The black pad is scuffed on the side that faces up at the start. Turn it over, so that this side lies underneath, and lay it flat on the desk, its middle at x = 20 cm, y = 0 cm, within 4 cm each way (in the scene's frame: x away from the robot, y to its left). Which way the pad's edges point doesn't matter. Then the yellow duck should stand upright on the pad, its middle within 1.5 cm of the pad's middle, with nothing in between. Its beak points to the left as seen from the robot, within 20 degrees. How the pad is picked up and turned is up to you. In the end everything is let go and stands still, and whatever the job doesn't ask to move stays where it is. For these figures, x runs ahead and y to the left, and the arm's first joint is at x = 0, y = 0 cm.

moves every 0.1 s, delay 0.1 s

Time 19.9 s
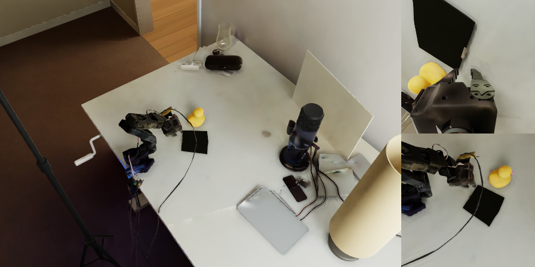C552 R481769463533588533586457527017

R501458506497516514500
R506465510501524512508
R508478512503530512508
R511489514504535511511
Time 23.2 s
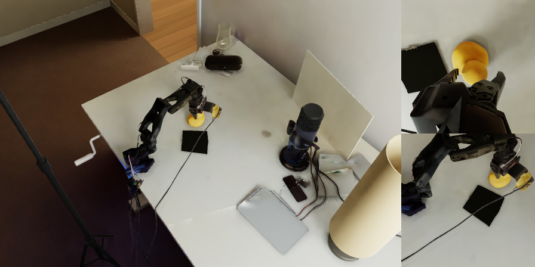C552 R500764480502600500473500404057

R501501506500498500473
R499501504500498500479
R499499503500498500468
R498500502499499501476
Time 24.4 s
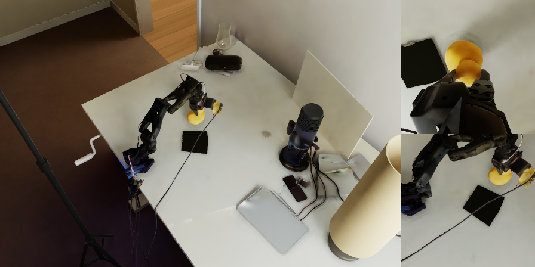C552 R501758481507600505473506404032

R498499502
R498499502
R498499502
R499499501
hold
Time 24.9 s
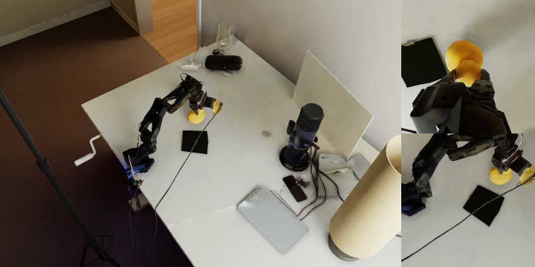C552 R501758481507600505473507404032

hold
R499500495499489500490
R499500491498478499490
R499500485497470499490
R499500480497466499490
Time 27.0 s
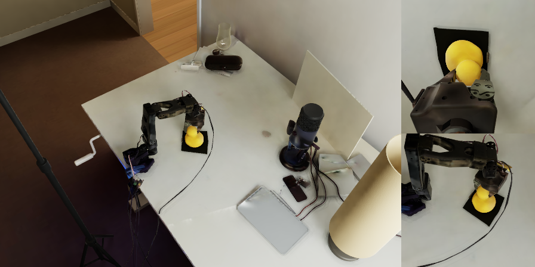C552 R495762458502600500600498492032

R500501498
R501501498
R501501498
R501501498
R501501498
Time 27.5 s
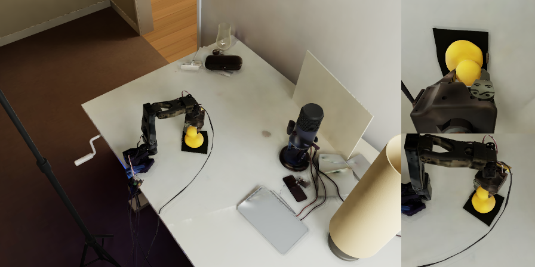C552 R495763457502600500600498492032

hold
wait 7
R501500500500500500514
R502500500500501500507
R504498500500501500520
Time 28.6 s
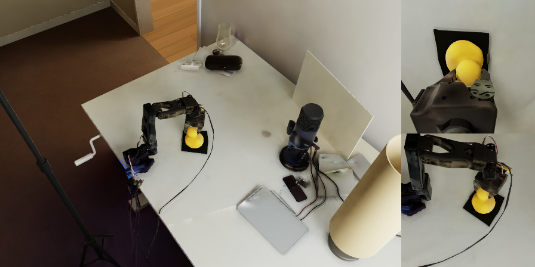C552 R495763457502600500600498492036

R506495499500502500515
R505484500500502500515
R502476500500501500507
R495472508502495497500
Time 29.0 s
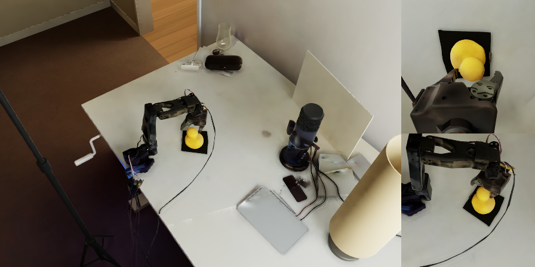C552 R497759457501600499599499490056

R488470515503489495500
R474473526504479494500
R464478532505473493500
R464484527505474494500
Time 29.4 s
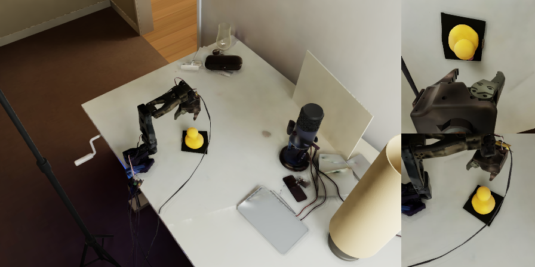C552 R491748464508600506599491508058

R466489519504478496500
R481494509502488498500
R493498502500496500500
R498500500
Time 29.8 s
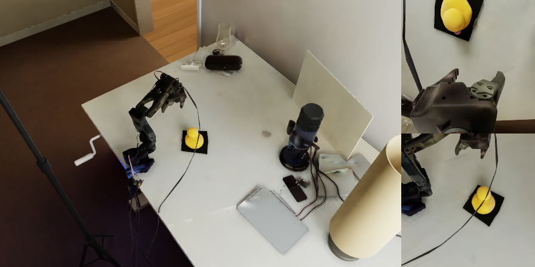C552 R481744470511598513594485531058

R498500500
R498500500
R498500500
R498500500
hold
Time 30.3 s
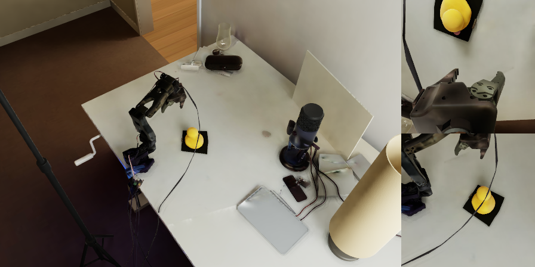C552 R480744470511599513594485531058

hold
hold
hold
hold
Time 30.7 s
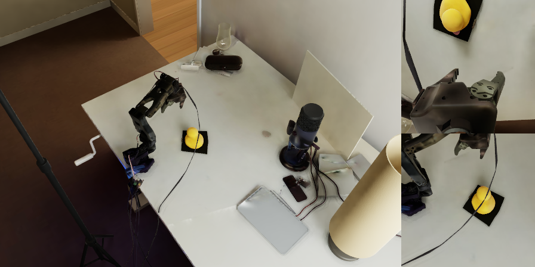C552 R480744470511599513594486531058

hold
hold
hold
hold
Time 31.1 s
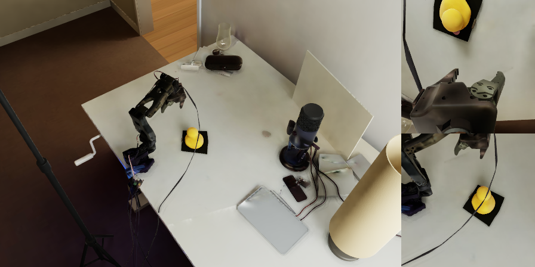C552 R480744470511599513594486532058

hold
hold
hold
hold
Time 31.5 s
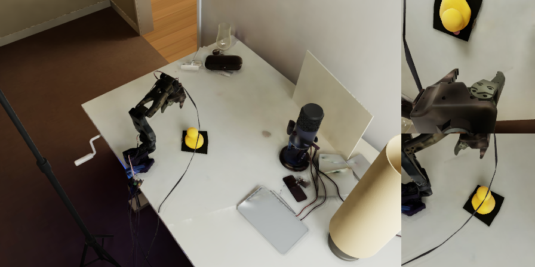C552 R480744470511599513594486532058

done
